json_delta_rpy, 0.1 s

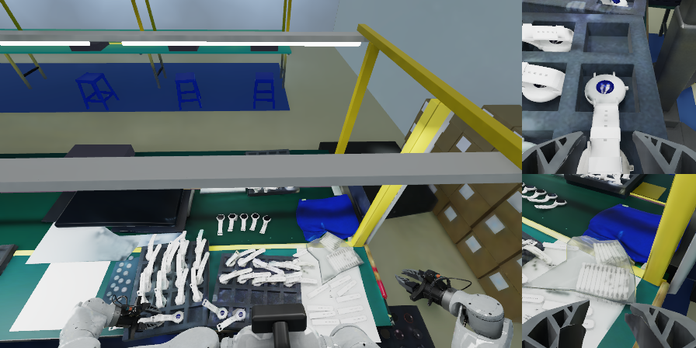R 257 -511 273, 72 39 -57, 49 -87 3, 32. L 193 460 59, 8 -73 -68, -99 -12 1, 34. Camera -82 51 1178, 71 -3 -71, -3 -100 1

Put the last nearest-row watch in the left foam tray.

{"left": {"position": {"x": -0.1, "y": 1.6, "z": 5.5}}}
